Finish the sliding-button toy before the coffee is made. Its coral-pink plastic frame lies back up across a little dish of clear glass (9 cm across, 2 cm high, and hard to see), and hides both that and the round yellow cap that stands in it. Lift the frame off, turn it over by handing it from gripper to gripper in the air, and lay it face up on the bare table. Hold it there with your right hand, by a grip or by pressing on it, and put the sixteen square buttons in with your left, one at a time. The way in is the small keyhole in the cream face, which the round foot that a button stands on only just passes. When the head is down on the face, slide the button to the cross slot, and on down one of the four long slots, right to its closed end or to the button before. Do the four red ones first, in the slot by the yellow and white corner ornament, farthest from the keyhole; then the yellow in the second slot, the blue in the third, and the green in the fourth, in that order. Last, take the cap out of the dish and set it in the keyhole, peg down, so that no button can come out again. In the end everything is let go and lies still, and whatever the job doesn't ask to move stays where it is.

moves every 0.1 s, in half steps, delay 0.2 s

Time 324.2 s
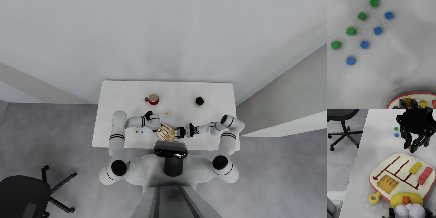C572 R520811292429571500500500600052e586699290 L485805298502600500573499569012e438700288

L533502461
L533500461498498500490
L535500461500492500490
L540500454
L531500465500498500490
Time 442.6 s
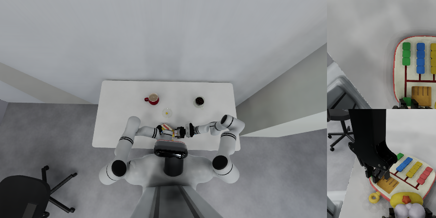C572 R520811293429571500500500600052e586699290 L504808277504600500565498576013e453708283

L498504500
L500504498
L500506500
L500508500
L500508500
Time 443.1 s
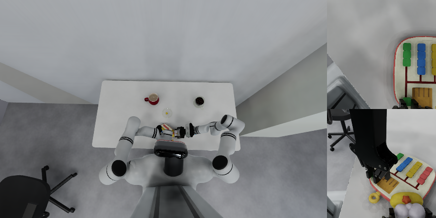C572 R520811293429571500500500600052e586699290 L504809277504600500565498576013e453708283

L500506498
L500504498
L500504498
L500504498
L500504498
L500504498
L500504498
L500504498
L500504498
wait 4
L494500503
L489498507
L477498518
L470500525
L466500527
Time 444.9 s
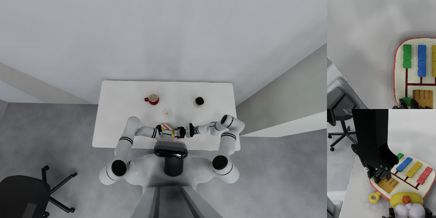C572 R520811292429571500500500600052e586699290 L502810278504600500565498576012e451708284

L468500527
L468500527
L468502527
L476502520
L485500511
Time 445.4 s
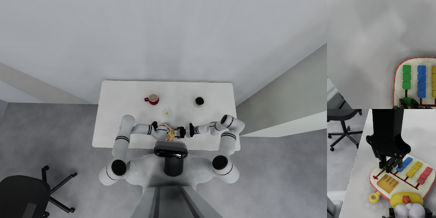C572 R520811293429571500500500600052e586699290 L495810285504600500566498576012e445707285

L492500505
L494500503e494508495
L494500503500500502514e493510493
L494500503500500502509
L496500502500500502506
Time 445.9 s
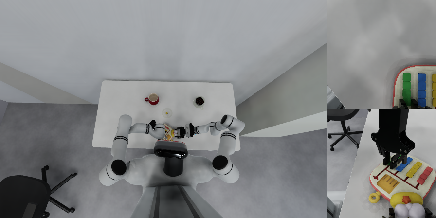C572 R520811293429571500500500600052e586699290 L493810286504600500565498576014e442707285

L500498500
L500476504502504500500
L501456508502508500500
L500464528504520502509
L499482540506532503509
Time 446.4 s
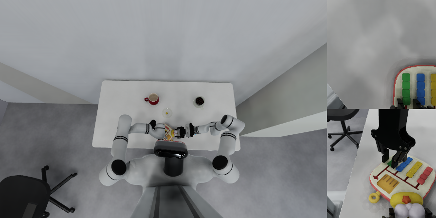C572 R520811293429571500500500600052e586699290 L493806286504600500567497574021e442705286

L504492544508534501506
L506496544508534501500
L504498544508534501500
L504498544508532501500
L502498544508532503500
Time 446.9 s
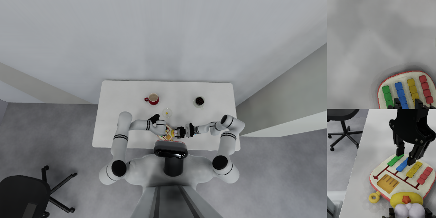C572 R520811293429571500500500600052e586699290 L495803296503600505587495548029e444700288

L504498542508534503500
L506498542506534501500
L504498542506534501500e498500500
L504498544508532501500e498502498
L504500542508532501500
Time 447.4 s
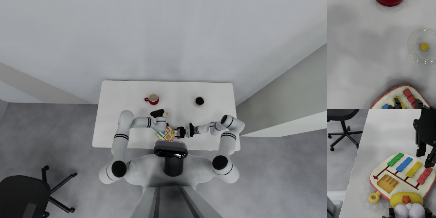C572 R520811293429571500500500600052e586699290 L496803307504599511598494516029e445698290

L506500542506532501500
L504498542506532501500
L504496542508532501500
L504498542508534503500
L503498540506530503500
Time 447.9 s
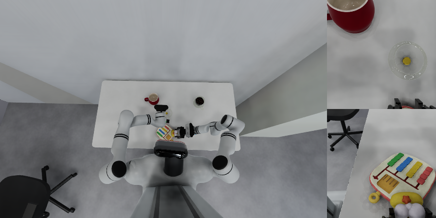C572 R520811293429571500500500600052e586699290 L498803317507599516599496484029e445697290

L503498532504524502500e498508496
L506500522504520500500e496512496
L501504508502510500500
L501502508502508500500
L501500512502512502500
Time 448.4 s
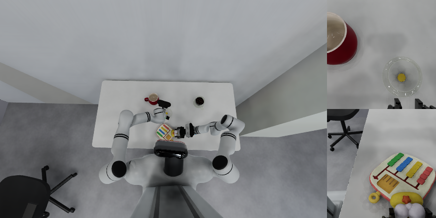C572 R520811293429571500500500600052e586699290 L498803324509598519593498464029e446697290

L501500514502512502500
L503500514502512500500
L505500512502512500500
L503500510500508500500
L502500504
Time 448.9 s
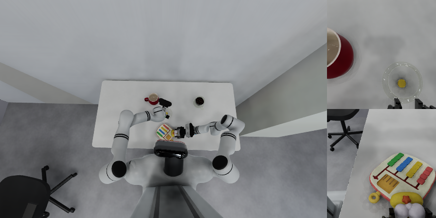C572 R520811293429571500500500600052e586699290 L498803328510597520588500453029e446697290

hold
L504500498
hold
hold
hold
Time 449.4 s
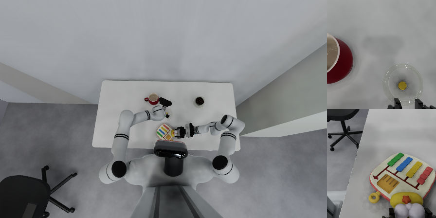C572 R520811293429571500500500600052e586699290 L499803328511598519588500452029e447697290

hold
L510510517
L517520531
L520518524
L517520511
L511522509
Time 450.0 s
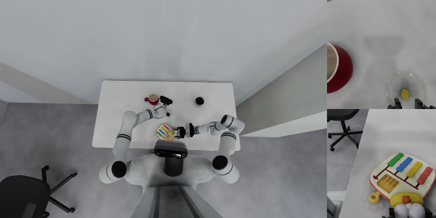C572 R520811293429571500500500600052e586699290 L501805333510598519588500452029e452700288

L508522505
L510516503
L508510501
L506510501
L504514502
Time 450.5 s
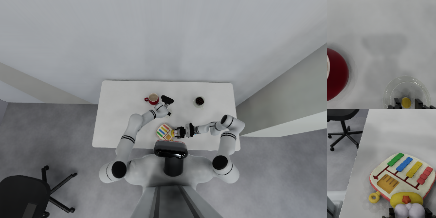C572 R520811293429571500500500600052e586699290 L502810335510598519588500452029e459703285

L504514502
L506514499
L504508500
L504502498
hold
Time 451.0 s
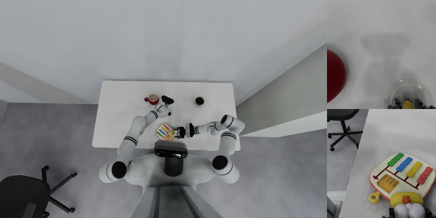C572 R520811293429571500500500600052e586699290 L503813336510598519588500452029e462705283

hold
L500500500502500500480
L500500502502500500480
L496500504500502500488
L498500502500500500494
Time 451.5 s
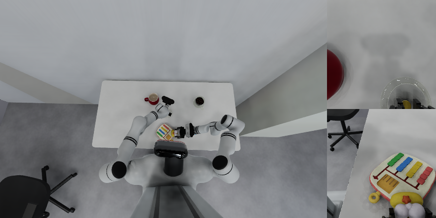C572 R520811293429571500500500600052e586699290 L503813335511597520587500451016e462705283

L504500496500500500494
L502502496500502500494
L496476500
L496448502
L494448482502512500490
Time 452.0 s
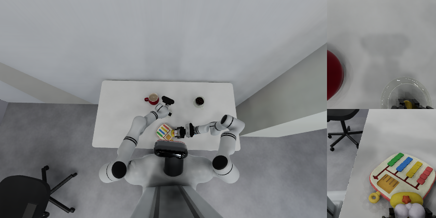C572 R520811293429571500500500600052e586699290 L504811334511598519588499452016e459703285

L490460457502524500490
L490476457500520500490
L490488459502520502490
L495498440502526500490
L499500444500524498490
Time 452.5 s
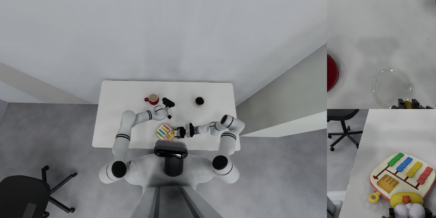C572 R520811293429571500500500600052e586699290 L503803325514597518579500439016e447697290

L496498450502522500490
L497498440502526500490
L499500444500524498490
L497498448500522498490e471516490
L499498438500528500490e469522487
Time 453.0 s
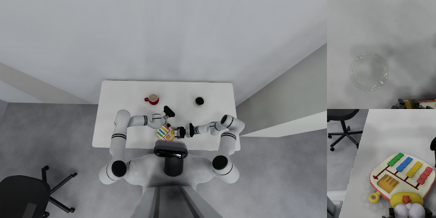C572 R520811293429571500500500600052e586699290 L504803309519597514563499422016e440697289

L499502442500522500490
L499500444500522498490
L496500434500528498490
L499500444500522498490
L500500452502520500490e482526483
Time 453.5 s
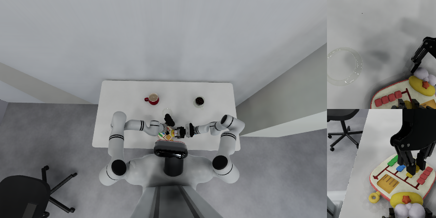C572 R520811293429571500500500600052e586699290 L503803294522597510543499410016e435700287

L500498454502520500490e482530481
L501500448498518498490
L502500460498514498490
L500500476500508500490
L501506484500506500490e490526481
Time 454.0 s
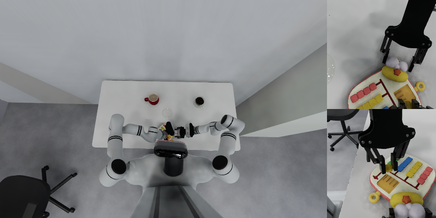C572 R520811293429571500500500600052e586699290 L503803283524597506528499404016e432705284

L503514484500506500490e490534477
L503516484
L501512488500504498490
L501512488
L501512490498504500490e494524480
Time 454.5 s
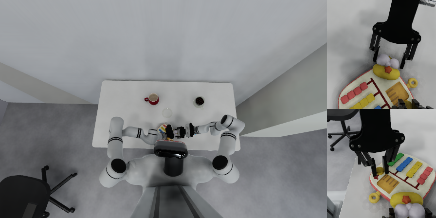C572 R520811293429571500500500600052e586699290 L503805280525597506524500403016e430709281

L501510490e494526478
L501506488
L501502494
hold
hold
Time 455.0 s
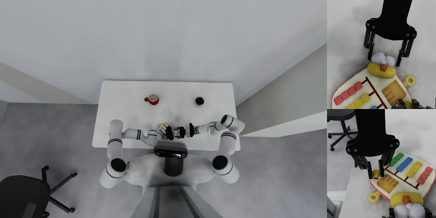C572 R520811293429571500500500600052e586699290 L503807278525597505522499402016e430713278

hold
L502502498
L502504496
L500506498
L500504500e495516484
L502504500e494518482
L502504498
L500504500
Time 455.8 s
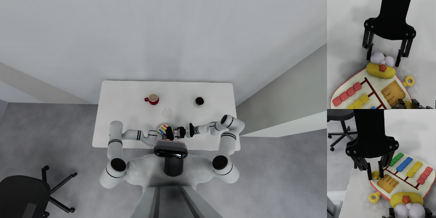C572 R520811293429571500500500600052e586699290 L504808278525597505522499402016e429714277

L500504500
L502506500
L502508498e497514484
L502506498e497514486
hold
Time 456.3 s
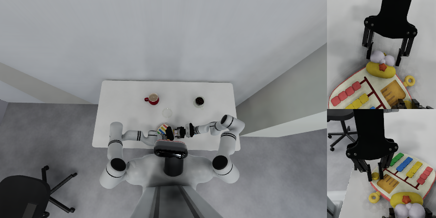C572 R520811293429571500500500600052e586699290 L503809278525597505521499402016e429716275

hold
hold
L500500498500500500514
L500498498500500500509
R500500500500500500514 L500498498500500500505
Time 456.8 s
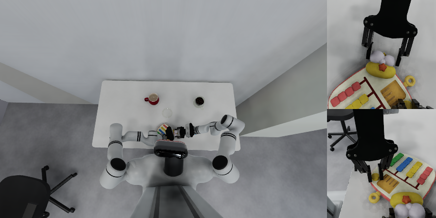C572 R520811293429571500500500600052e586699290 L503809278525597505522499402018e429717274

R500500500500500500511 L498498502
R500498500500500502508 L494472503
L492446503
R506490501 L473442510
R514482501 L449450512
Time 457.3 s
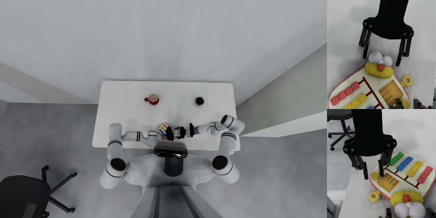C572 R521811292429571500500500600062e586699290 L504804277525597504522499402024e427715275

R522478504 L437452516
R516484505 L459470512
R518478504 L459472512
R524468504 L449462509
R533462507 L437456514
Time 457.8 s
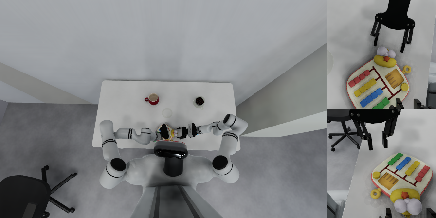C572 R524807292429571499500501600062e589695290 L494793278525597504521499402024e417707277

R523474508 L455472510
R535454509 L453468512
R551426506 L443454511
R545438514 L455470512
R525464514 L480492506
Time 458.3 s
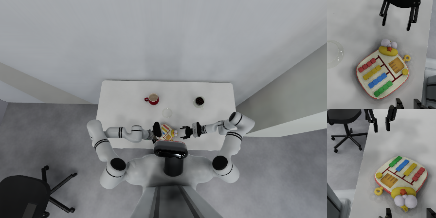C572 R533795291429570499499501600062e593686290 L481783281526597504521499402024e407698275

R512478505
R510482503
R510484505
R508484503
R508486503
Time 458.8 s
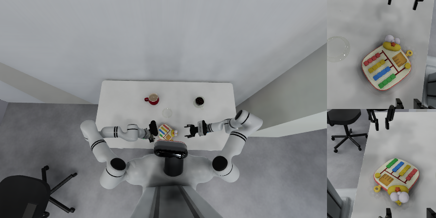C572 R538790293429571500500500600062e596678290 L478782281525597505522499402024e403694274

R508486503
R506490503
R502494502
R498496502
hold
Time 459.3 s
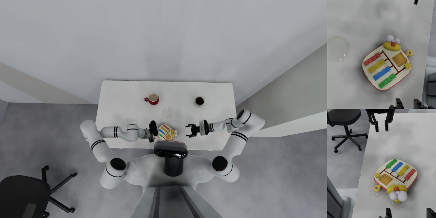C572 R539787293429571500500500600062e597676289 L478782281525597505522499402024e403694274

hold
hold
hold
hold
hold
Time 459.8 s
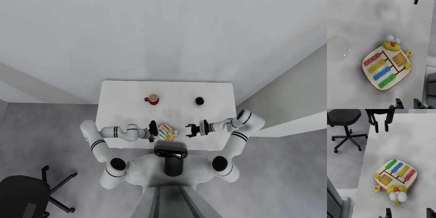C572 R539787293429571500500500600062e597676289 L478782281525597505522499402024e403694274

hold
hold
hold
hold
hold
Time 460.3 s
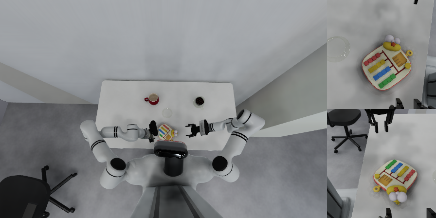C572 R539787293429570500500500600062e597676289 L478782281525597505522499402024e403694274

hold
hold
hold
hold
hold
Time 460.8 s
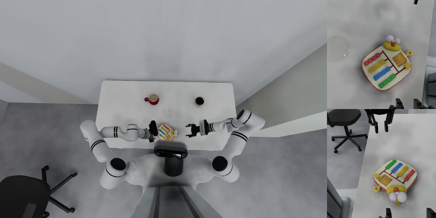C572 R539787293429570500500500600062e597676289 L478782281525597505522499402024e403694274

done
